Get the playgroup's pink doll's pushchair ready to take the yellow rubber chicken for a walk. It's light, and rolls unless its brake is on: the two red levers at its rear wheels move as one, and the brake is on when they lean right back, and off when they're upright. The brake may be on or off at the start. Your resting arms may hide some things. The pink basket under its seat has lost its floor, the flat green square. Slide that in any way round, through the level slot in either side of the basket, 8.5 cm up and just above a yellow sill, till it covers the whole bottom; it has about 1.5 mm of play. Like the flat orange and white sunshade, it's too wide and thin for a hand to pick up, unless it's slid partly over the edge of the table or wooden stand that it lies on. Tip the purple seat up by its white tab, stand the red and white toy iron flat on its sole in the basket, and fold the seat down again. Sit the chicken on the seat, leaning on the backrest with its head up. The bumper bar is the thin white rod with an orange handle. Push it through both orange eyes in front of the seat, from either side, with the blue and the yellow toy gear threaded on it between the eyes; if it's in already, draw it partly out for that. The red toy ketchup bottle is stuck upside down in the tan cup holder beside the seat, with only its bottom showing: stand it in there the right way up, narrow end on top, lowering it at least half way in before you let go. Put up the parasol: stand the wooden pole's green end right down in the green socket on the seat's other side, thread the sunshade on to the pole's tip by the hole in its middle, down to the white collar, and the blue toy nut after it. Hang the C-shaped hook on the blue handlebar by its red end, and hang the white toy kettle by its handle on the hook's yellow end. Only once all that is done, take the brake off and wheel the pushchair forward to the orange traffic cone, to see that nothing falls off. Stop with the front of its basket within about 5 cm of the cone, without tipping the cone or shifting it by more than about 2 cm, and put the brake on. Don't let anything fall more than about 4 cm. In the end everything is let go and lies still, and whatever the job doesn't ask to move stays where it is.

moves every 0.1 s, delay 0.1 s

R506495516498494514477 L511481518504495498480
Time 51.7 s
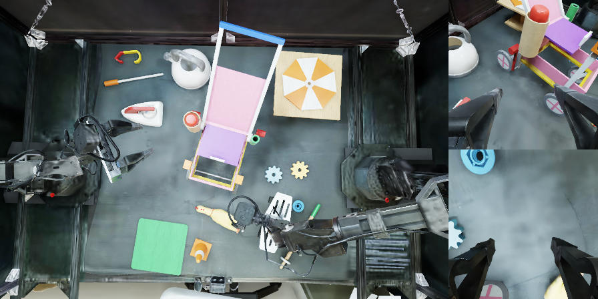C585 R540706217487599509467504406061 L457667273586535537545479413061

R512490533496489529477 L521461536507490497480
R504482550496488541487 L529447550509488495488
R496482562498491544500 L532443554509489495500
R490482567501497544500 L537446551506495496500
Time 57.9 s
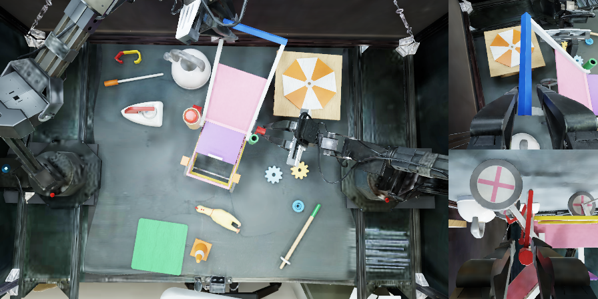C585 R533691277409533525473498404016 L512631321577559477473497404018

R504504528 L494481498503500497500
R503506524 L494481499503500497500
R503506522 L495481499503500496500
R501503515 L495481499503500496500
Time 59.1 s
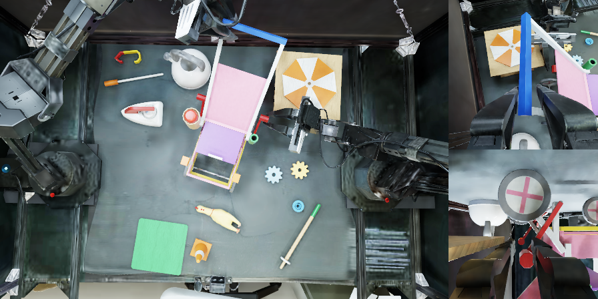C585 R535695286409532524474498404016 L512631321577559477473497404018

R500498505 L495480498503500496500
R500498504 L495481497503500497500
R500498505 L495481498503500497500
R500498504 L495481498503500497500
R500498505 L496480497503500496500
R500498505 L495481498503500496500
R500498505 L495481498503500496500
R500498505 L495481497503500496500
R500499505 L495481498503500497500
R500498505 L495481498503500497500
R500498505 L495481498503500496500
R500498505 L495481498503500496500
R500498505 L495481498503500496500
R500498505 L495481498503500497500
R500498505 L495481498502500496500
R500498504 L495481498502500496500
R500498505 L495481498503500497500
R500498505 L495481498503500497500
R500498505 L495481498503500496500
R500498505 L496481498503500496500
R500498505500502501521 L496481498503500496521
R500498505500502501521 L495482498502500497521
R500499504500501501513 L495481498502500496513
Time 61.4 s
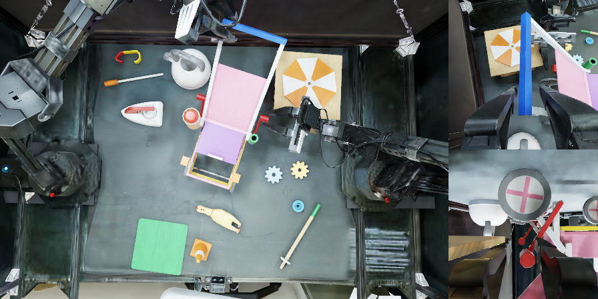C585 R535695286409532525473498404030 L512631321577560477473497404031

R500499504 L496481498502500496500
R500499503 L496480498502500496500
R500499504 L496481498502500496500
R500498504 L496481499502499496500
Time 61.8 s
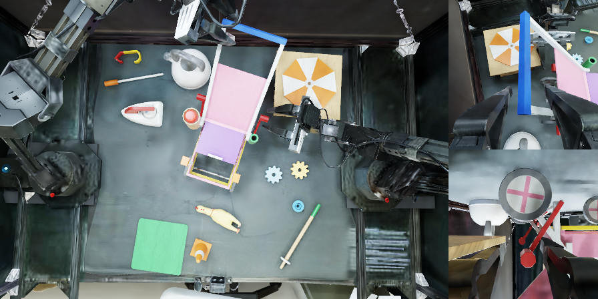C585 R535695286409532525473498404037 L512631321577560476473497404038

R515493498 L480465500503499495500
R531487493500502501500 L464451502503498495500
R533470487505505502500 L449442493498489492500
R525457484510508503500 L444440482493481489500
R519452474512505502500 L464461457485477484500
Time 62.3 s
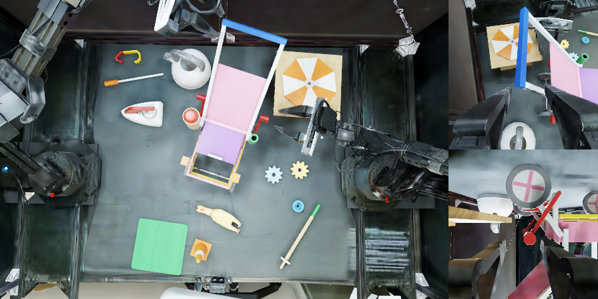C585 R544688284409530530469502405037 L501624322579558480480494402038

R519454469511503500500 L485484439480477481500
R513455475508499493500 L503508430476477479500
R504454480505496487500 L512520426475478479500
R500453489501497484500 L507526432476474481500
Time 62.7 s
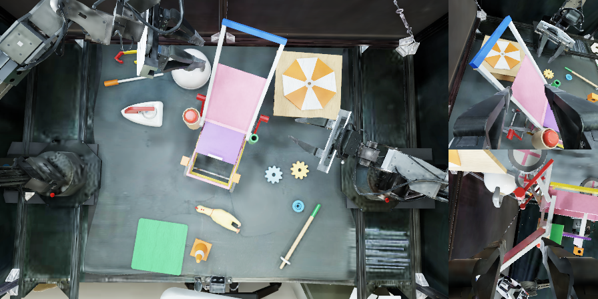C585 R549672275411529535468517407037 L496624304592539493505471404038

R498464490497496489500 L501514458485482488500
R497463487490497489500 L496516462486480490500
R500454480484494490500 L488515465486475492500
R505447474481490490500 L482517456485471494500
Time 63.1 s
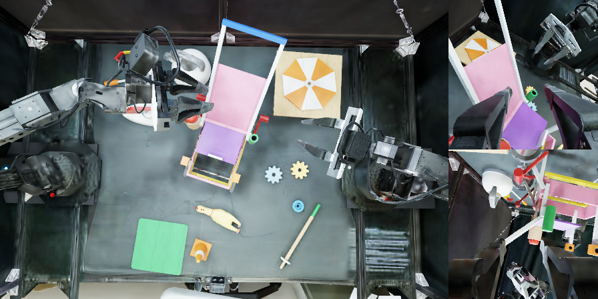C585 R550659271416545530476518405037 L496635288596527511524451416038

R506444473483486498500 L477508457487474498500
R502460483489490502500 L479502472491482500500
R500460484491489507500 L475503471488481503500
R499465485494490508500 L470501457483482509500
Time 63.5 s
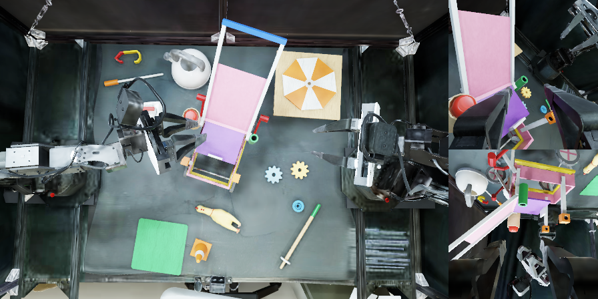C585 R553644263416553509490503400037 L490640274590529534545440433038

R499466491496492508500 L466499438479484513500
R498479495498495505500 L468506428478491519500
R497487498499498503500 L470517428478496523500
R496495500 L474532434479499526500
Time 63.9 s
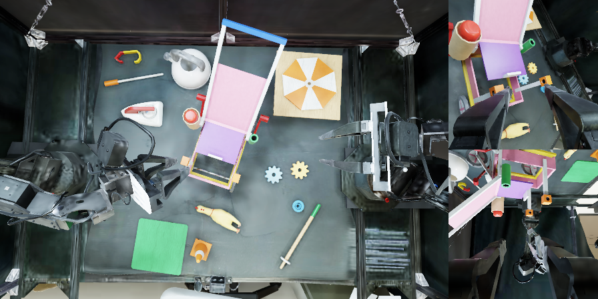C585 R553636259412547500499498400037 L479645254575554539566439457038

R497499500499499501500 L477541438480500527500
R497499500 L477552446481500527500
R497500500 L477560454482499527500
R497500502 L477565463483495526500
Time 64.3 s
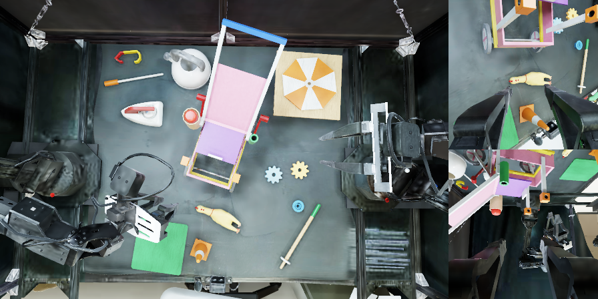C585 R553635259412547499500497400037 L471663234550583525586458471038

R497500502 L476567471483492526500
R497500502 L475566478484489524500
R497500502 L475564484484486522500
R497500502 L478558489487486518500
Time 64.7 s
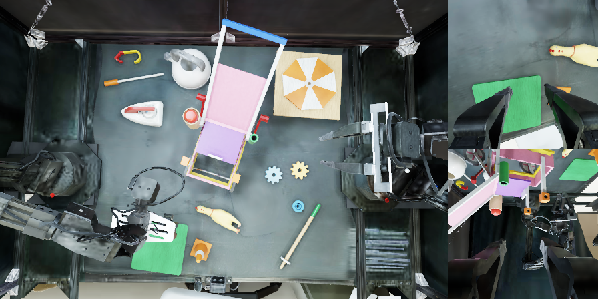C585 R553635259411546499500497400037 L463688224519598510597483486038

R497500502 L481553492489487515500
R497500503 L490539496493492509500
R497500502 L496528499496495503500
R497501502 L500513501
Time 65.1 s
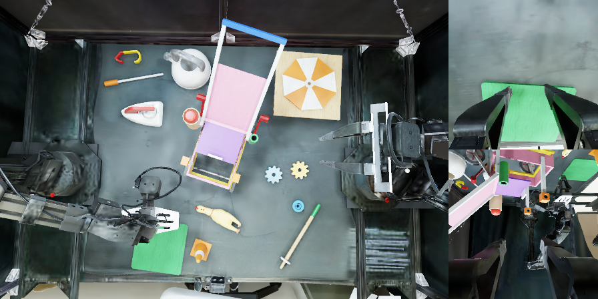C585 R553635259411546499500497400037 L456706221501600501600499499038

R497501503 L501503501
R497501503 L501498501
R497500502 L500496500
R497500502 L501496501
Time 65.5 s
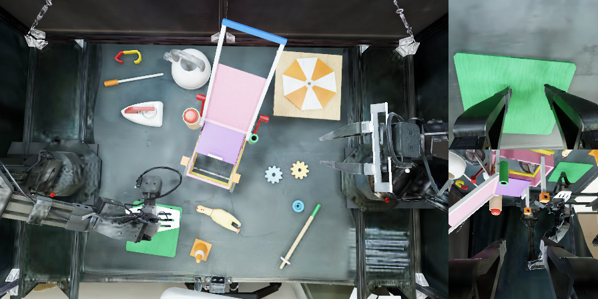C585 R553635259411546499500497400037 L456709221500600500600500499038

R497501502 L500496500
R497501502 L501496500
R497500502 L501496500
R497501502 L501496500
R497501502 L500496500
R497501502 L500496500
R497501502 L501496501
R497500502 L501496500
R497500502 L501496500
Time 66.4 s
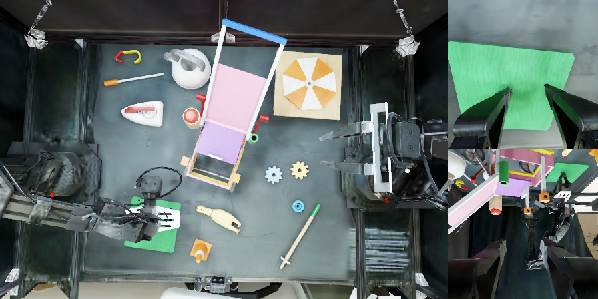C585 R553635259411546498500497400037 L456709221500600500600500499038

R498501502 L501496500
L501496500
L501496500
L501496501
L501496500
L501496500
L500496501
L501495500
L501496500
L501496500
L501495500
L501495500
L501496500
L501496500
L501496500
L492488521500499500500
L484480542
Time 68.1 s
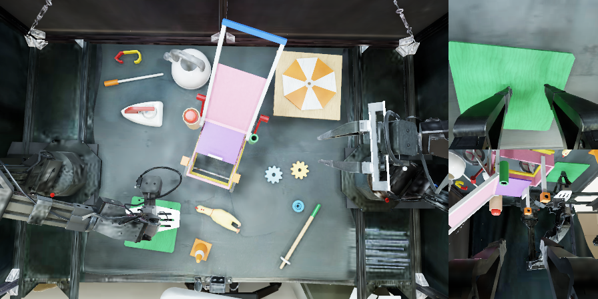C585 R552636259411546498500497400037 L456709221500600501600500499038

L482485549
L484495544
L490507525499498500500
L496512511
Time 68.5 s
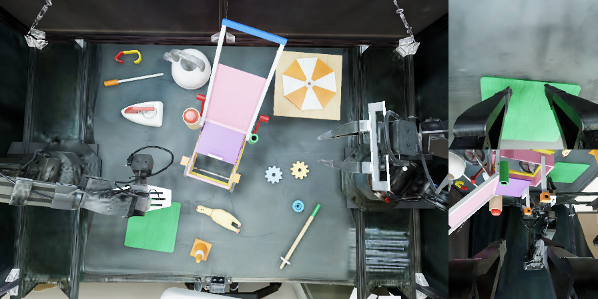C585 R552636259411546498500497400037 L450707235499600501600501500038

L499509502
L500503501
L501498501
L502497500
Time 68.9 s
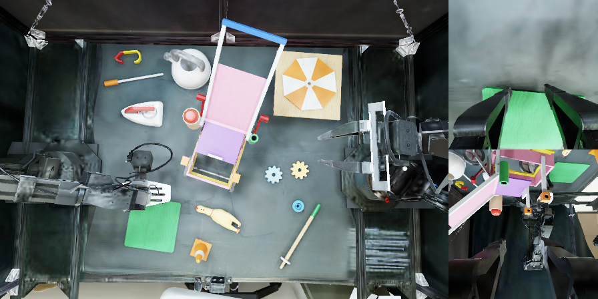C585 R552636259411546498500497400037 L449710237498600500600502501038

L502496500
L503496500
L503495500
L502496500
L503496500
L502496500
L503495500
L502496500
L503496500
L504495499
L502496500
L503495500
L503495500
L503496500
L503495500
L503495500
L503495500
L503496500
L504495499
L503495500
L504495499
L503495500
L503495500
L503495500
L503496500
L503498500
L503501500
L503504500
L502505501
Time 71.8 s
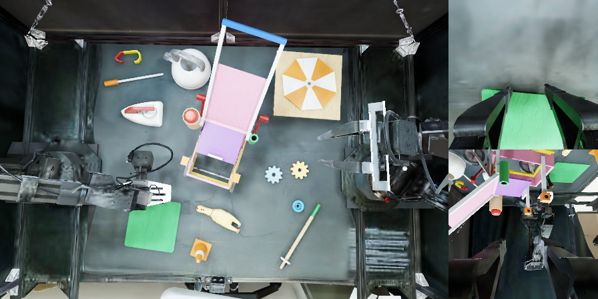C585 R552636259411546498500497400037 L450711237498600500600502500038

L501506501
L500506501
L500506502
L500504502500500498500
